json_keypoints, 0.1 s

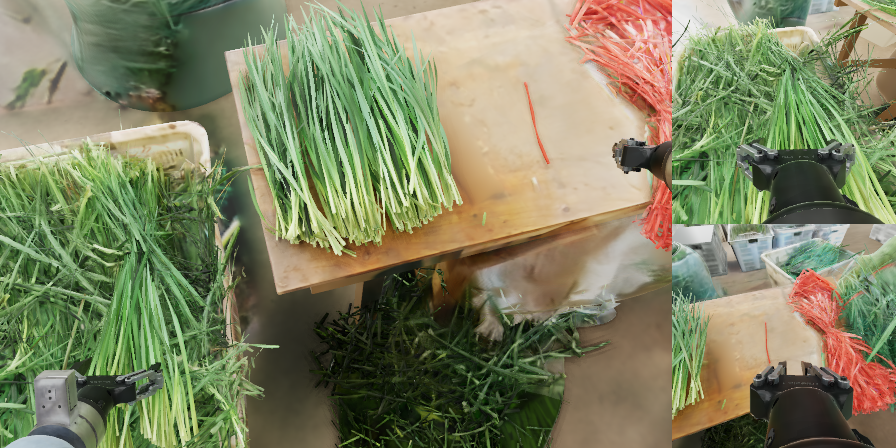R 644 -231 130, 61 1 -79, 3 -100 1, 27. L 333 449 -103, 62 8 -78, 13 -99 0, 103. Camera 171 106 820, 42 5 -91, 12 -99 0
{"right": {"points": [570.2, -232.3, 224.6, 643.2, -207.7, 129.6, 644.6, -254.6, 130.1]}, "left": {"points": [259.2, 439.5, -9.4, 341.0, 388.4, -103.7, 325.2, 510.6, -103.2]}}

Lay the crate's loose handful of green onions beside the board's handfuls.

{"right": {"points": [540.2, -237.9, 223.0, 616.8, -212.9, 130.9, 617.2, -261.0, 130.8]}, "left": {"points": [259.2, 439.5, -9.4, 341.0, 388.2, -103.7, 325.1, 510.7, -103.2]}}
